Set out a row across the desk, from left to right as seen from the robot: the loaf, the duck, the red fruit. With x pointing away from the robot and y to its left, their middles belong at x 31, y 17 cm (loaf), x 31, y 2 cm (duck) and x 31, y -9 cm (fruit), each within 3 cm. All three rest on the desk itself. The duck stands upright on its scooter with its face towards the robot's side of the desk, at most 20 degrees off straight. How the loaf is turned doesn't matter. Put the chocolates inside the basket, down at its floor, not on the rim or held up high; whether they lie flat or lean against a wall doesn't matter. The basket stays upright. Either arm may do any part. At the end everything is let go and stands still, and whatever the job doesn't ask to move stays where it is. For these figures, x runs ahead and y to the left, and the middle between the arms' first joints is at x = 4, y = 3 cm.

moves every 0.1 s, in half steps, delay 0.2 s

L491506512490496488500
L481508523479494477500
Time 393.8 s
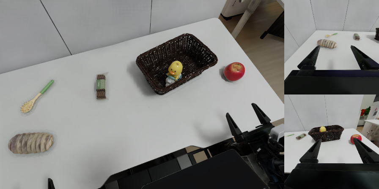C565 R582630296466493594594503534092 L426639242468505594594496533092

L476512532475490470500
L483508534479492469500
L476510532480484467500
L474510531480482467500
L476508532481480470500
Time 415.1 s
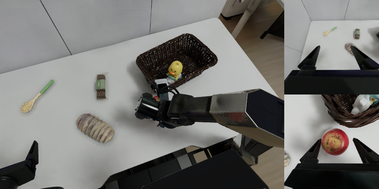C565 R521658312494583556599496516091 L423615264473550582595500532091

R568394529498498506500
R578406537497498508500
R575428545498500506500
R561442548498502506500
R541456557
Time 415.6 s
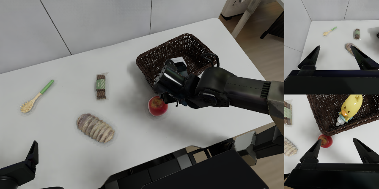C565 R533636317490585552597497523091 L423615264473550582595500532091

R528462568499502504500
R511472574497500501500
R500482575
R496494552
R493504542496500499500
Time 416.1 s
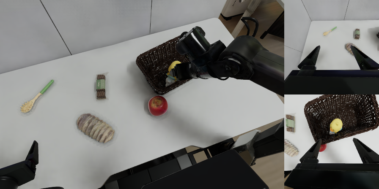C565 R540626331487585551597500525091 L423615264473550582595500532091

R491504542
R491504543
R494506534
R497514520
R500518513497500501500
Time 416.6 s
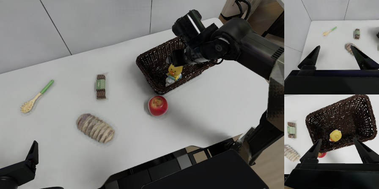C565 R538625341488586550597499525091 L423615264473550582595500532091

R500518506
R502518507
R501516504
R502516505
R502514505
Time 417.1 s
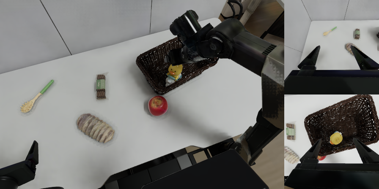C565 R537629343487586550597500525091 L423615264473550582595500532091

R502510505
R501504503
hold
hold
hold
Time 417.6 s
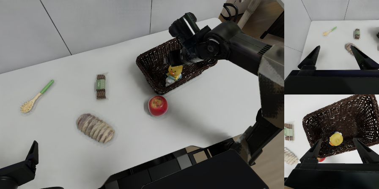C565 R537631344487586549597500525091 L423615264473550582595500532091

R504524501498498499495
R503548503498496499495
R506560500
R505556498
R506544496
R503534497
R501516498500500500460
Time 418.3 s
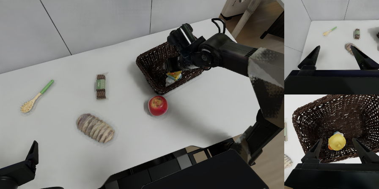C565 R537642345487587548596500527087 L423615264473550582595500532091

R501504498500500500460
R501498498500500500460
R500498500500500500460
R500498500502500501460
R501498498502500501460
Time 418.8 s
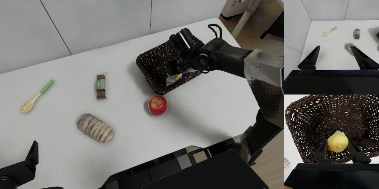C565 R537645345487587548596500527054 L423615264473550582595500532091

R501482498
R500464500
R499438504
R496418505
R495442507
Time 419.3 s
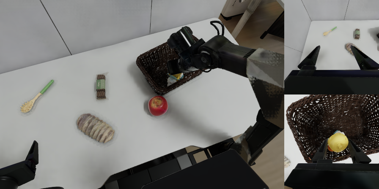C565 R538642344488588547596499527054 L423615264473550582595500532091

R497476508
R501496504
hold
hold
hold
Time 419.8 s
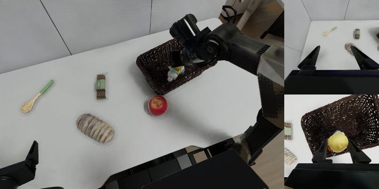C565 R537633344487586549596500527054 L423615264473550582595500532091

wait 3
R498458499500494500490
R497418497500486500490
R471396485503478503490
R452400468503474503490
R437436456503472503490
R431470456501472503490
R435494451498472499490
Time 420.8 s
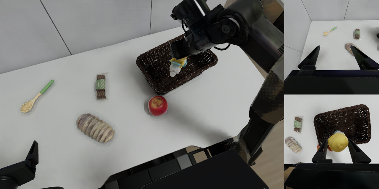C565 R533614339480587546591500541054 L423615264473550582595500532091

R436500449500472500490
R437506445500470500490
R438508443502470501490
R440512444502470501490
R440514442500470500490
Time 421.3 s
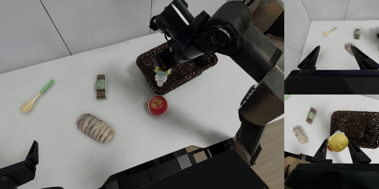C565 R519613328470587540579499561054 L423615264473550582595500532091

R444516443499472502490
R444522443499472502490
R450532445500472500490
R451532448500472500490
R457540450500474500490
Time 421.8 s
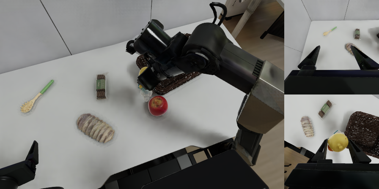C565 R505618316462587531563500578054 L423615264473550582595500532091

R459548455500474500490
R469560461500476500490
R477562468500480500490
R489560477498484499490
R494552483500486500490
